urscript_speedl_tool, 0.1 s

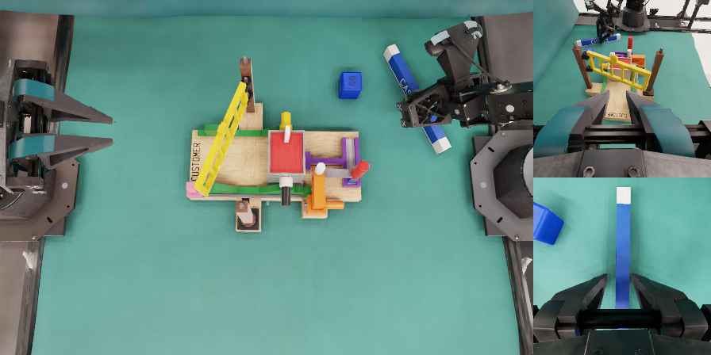R 288 654 300, -20 87 45, 92 1 40, 29. L -206 425 154, 93 35 7, 8 0 -100, 21. Camera 673, 0 98 22, 100 0 0

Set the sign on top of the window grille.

speedl(in_tool([-0.007, -0.008, 0.000, 0.00, 0.00, 0.00]), a=5) # right
rq_move(136) # right
speedl(in_tool([0.000, 0.000, 0.000, 0.00, 0.00, 0.00]), a=5) # left
rq_move(170) # left
